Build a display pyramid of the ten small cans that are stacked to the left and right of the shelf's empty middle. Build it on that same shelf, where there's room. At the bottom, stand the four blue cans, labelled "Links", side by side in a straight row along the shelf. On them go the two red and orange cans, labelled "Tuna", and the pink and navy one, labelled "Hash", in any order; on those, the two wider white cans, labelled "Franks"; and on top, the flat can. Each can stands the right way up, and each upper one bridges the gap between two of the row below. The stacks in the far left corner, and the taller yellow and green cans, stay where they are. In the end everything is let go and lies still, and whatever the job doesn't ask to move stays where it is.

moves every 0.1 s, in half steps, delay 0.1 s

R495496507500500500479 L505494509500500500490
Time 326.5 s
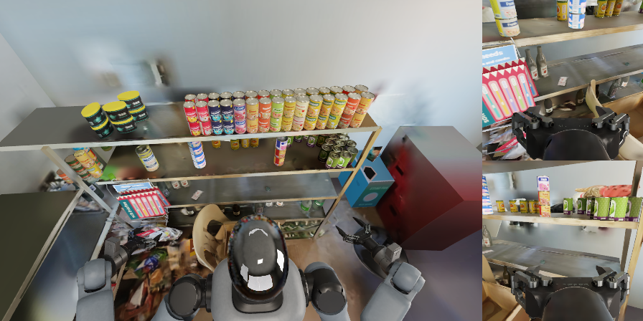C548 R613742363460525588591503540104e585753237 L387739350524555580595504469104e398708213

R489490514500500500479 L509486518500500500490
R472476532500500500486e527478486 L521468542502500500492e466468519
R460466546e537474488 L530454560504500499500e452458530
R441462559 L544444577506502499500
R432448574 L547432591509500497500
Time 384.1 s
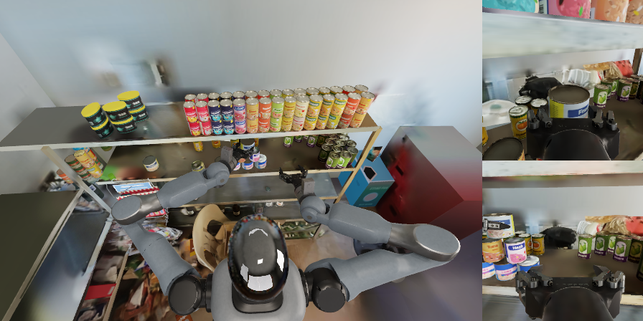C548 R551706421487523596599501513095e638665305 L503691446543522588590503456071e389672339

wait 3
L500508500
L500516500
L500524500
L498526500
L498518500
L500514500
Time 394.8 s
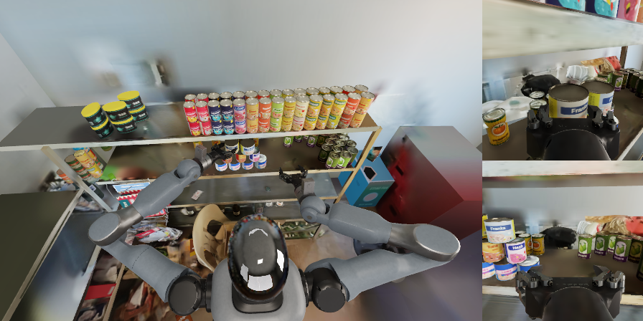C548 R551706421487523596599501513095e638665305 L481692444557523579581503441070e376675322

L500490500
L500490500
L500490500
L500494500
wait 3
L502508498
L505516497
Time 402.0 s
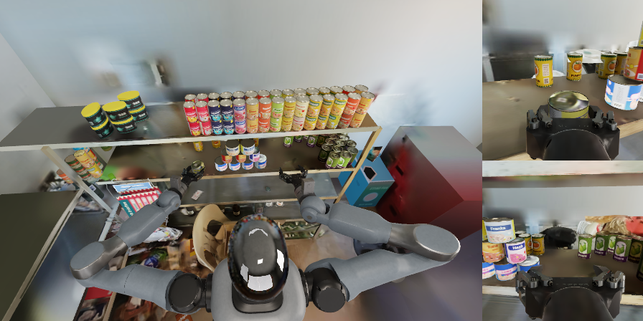C548 R551706421487523596599501513095e638665305 L431729441526523594596503472071e365685297

L502490500500500500489
L504480499500500500489
L521454496
L532430493
L549402488
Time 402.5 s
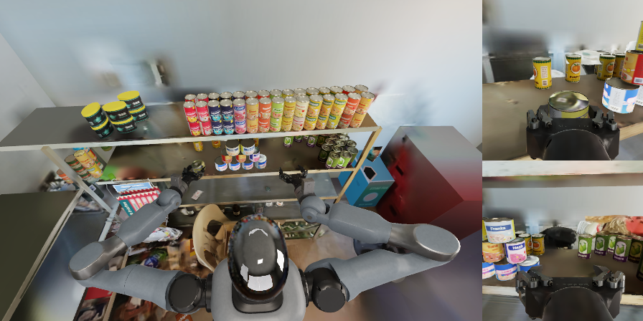C548 R551706421487523596599501513095e638665305 L433724440526524593596503473071e365685297

L555390485504504499490
L564376483504506499490
L558378482504506501490
L565378477504506501490
L567384475504506501490
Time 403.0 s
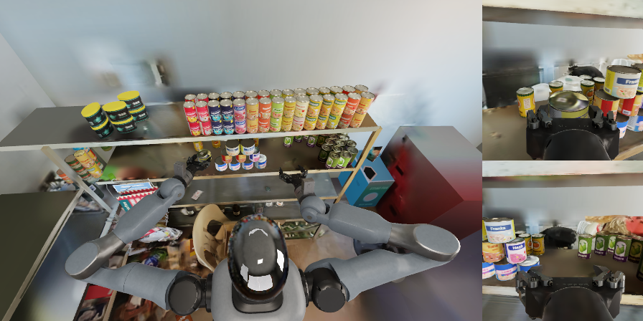C548 R551706421487523596599501513095e638665305 L447698436529524593595503470071e366680300

L588400473504506501490
L596420474504504499490
L610450488502508500490
L610468507502506500490
L604484534
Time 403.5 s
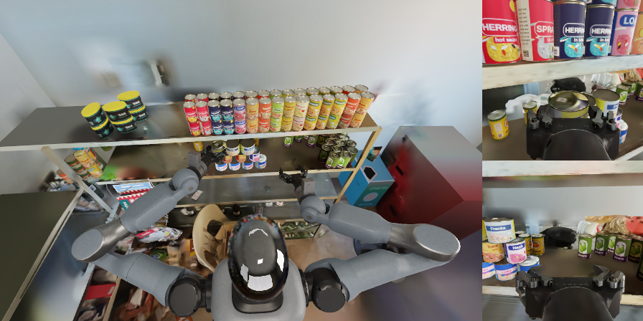C548 R551706421487523596599501513095e638665305 L471680432533524591594503465071e372673312

L598492555502502498490
L573502561
L551504558
L527500543
L515498529
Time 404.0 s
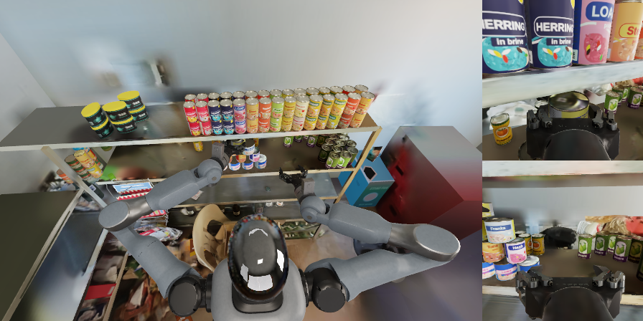C548 R551706421487523596599501513095e638665305 L492681443535523591593503464071e385667332

L503494517
L501494506
L498492502
L500494500
L500494500
L500494502
L500494502
L500494500
L500492500
L500492502
L500494502
L500494500
L498494500
L498492500
L498492502
L500494502
L500494500
L500492500
L500492500
L500494500
L500494500
L500492502
L500492502
L500494500
L498494500
L498498500
L498504500
L500506500
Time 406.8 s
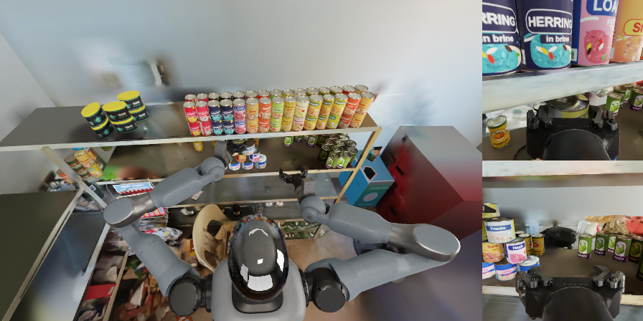C548 R551706421487523596599501513095e638665305 L493682446534523591593503464071e387667335

L500506500
L498502500
L498502500
L498502500500502500514
L500502500500502500513
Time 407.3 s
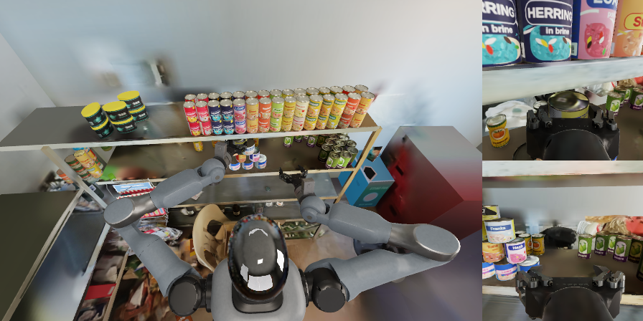C548 R551706421487523596599501513095e638665305 L493683446534522591593503464072e387668335

L498500502500500500510
hold
L494496489
L490492478
L476488449500500500512
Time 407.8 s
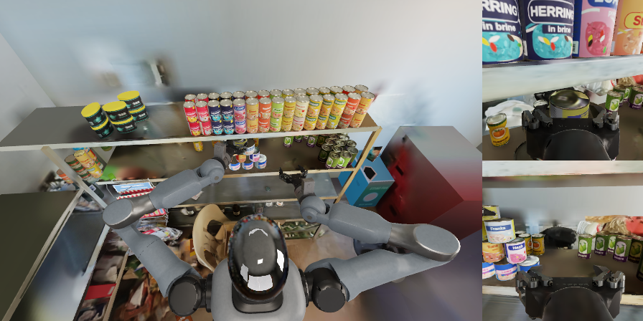C548 R551706421487523596599501513095e638665305 L492683445535523591593503464083e385668333

L466484427500500500512
L450482404502502500508
L440482390
L444484399
L458482414
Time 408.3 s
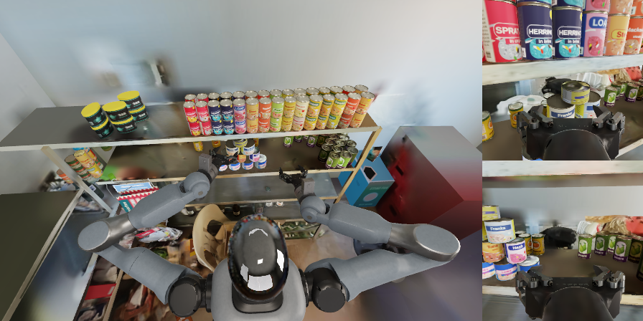C548 R551706421487523596599501513095e638665305 L479680424534522591594503465095e373671315

L471488442
L484490463
L495496481
L499496494
hold
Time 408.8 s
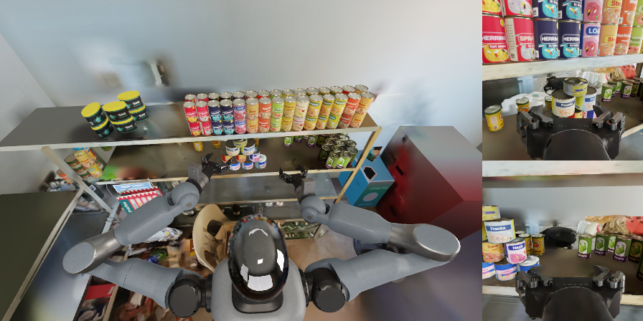C548 R551706421487523596599501513095e638665305 L473678414535522591593503464095e368674303

hold
hold
hold
hold
hold
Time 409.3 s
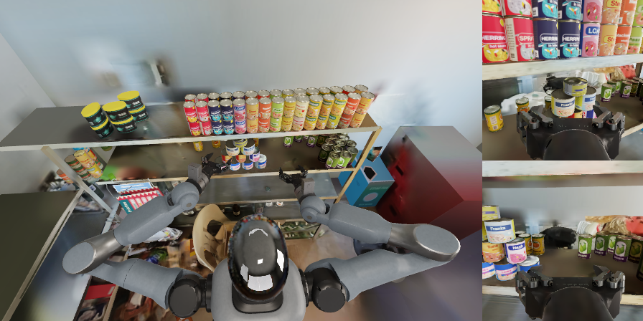C548 R551706421487523596599501513095e638665305 L473678414535522591593503464095e368674302

hold
hold
hold
hold
hold
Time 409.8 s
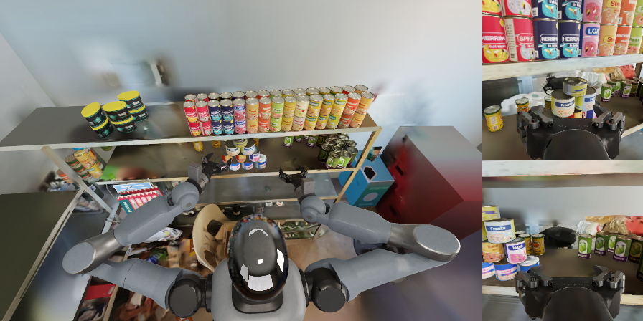C548 R551706421487523596599501513095e638665305 L473678413535522591593503464095e368674302

hold
hold
hold
hold
hold
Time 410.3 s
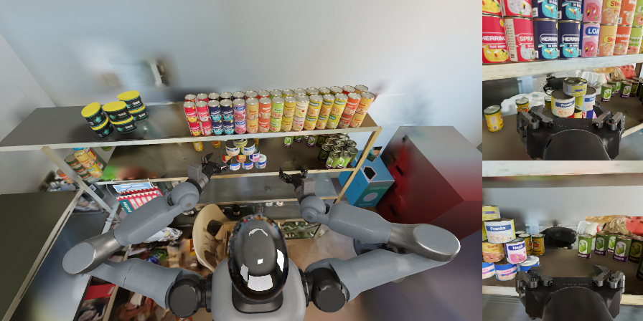C548 R551706421487523596599501513095e638665305 L473678413535522591593503464095e368674302

done
